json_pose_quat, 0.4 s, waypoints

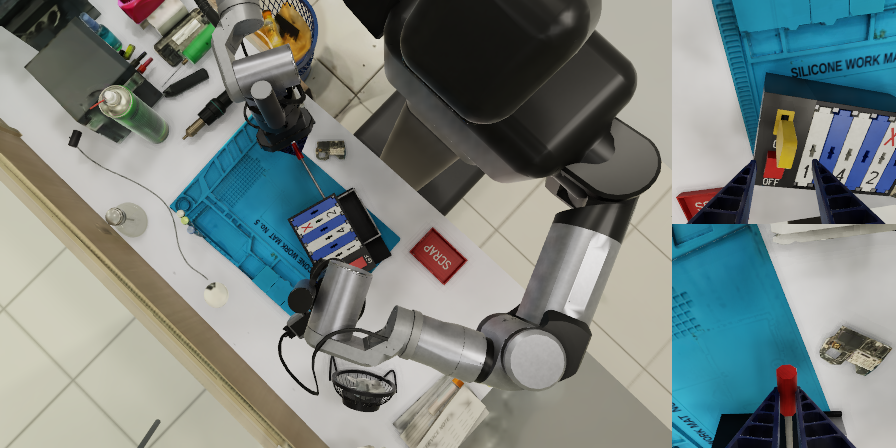R 238 -212 82, 5 16 -99, -96 29 0, 14. L 384 57 157, -2 -7 -100, -8 -99 7, 44. Camera 352 21 1051, -6 -5 -100, -69 72 0
{"right": {"position": [0.238, -0.212, 0.082], "rotation": [0.069, -0.594, 0.800, 0.051], "gripper": 0.014}, "left": {"position": [0.384, 0.057, 0.157], "rotation": [0.033, 0.999, -0.043, -0.009], "gripper": 0.044}}

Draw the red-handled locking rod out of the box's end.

{"right": {"position": [0.229, -0.237, 0.082], "rotation": [0.068, -0.595, 0.799, 0.052], "gripper": 0.000}, "left": {"position": [0.384, 0.056, 0.156], "rotation": [0.023, 0.996, -0.083, -0.006], "gripper": 0.043}}
